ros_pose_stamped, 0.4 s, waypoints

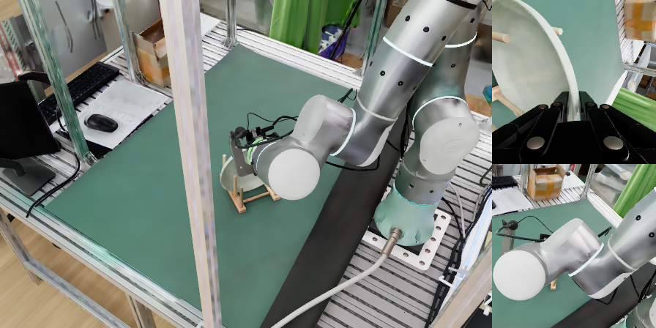R 432 125 191, 56 -56 -62, 52 -34 78, 9. Camera -54 900 1121, 37 -57 -74, -83 -55 1
pose: {position: {x: 0.4319, y: 0.1253, z: 0.1905}, orientation: {x: 0.806, y: 0.398, z: 0.142, w: 0.414}}
gripper: {position: 0.0085}

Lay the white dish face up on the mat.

pose: {position: {x: 0.4223, y: 0.1324, z: 0.1945}, orientation: {x: 0.794, y: 0.390, z: 0.158, w: 0.438}}
gripper: {position: 0.0000}
